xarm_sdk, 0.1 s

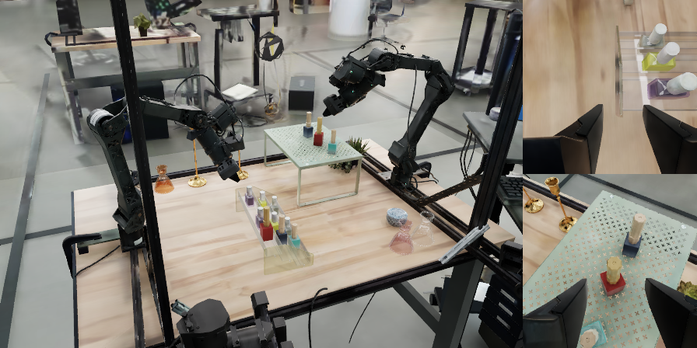R 116 -222 282, 61 35 -71, 49 -87 -1, 45. L 71 126 131, -5 -49 -87, -100 8 2, 31. Camera -1062 483 789, 82 -32 -48, -37 -93 0
right.set_servo_cartesian([116.2, -222.1, 282.0, -179.4, -44.6, 29.2])
right.set_gripper_position(471)
left.set_servo_cartesian([71.1, 125.8, 131.1, 178.9, -29.7, -93.8])
left.set_gripper_position(327)

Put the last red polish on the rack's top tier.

right.set_servo_cartesian([125.9, -216.8, 266.4, -179.6, -44.7, 28.5])
right.set_gripper_position(470)
left.set_servo_cartesian([71.0, 116.7, 115.6, 178.9, -29.6, -93.8])
left.set_gripper_position(249)
